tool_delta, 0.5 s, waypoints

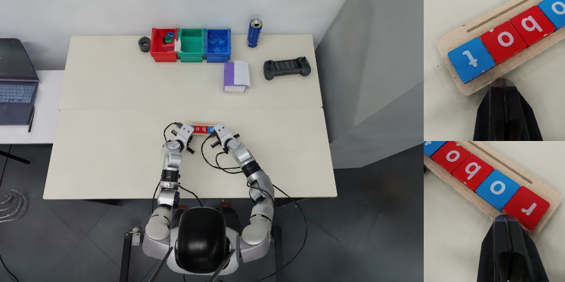R 19 1109 383, -43 69 58, 81 2 59, 0. L -98 1117 379, 41 71 57, 81 0 -59, 0. Camera 1127, -1 95 31, 100 1 0

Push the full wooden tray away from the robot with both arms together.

R499506502499498500500 L504496501500501499500
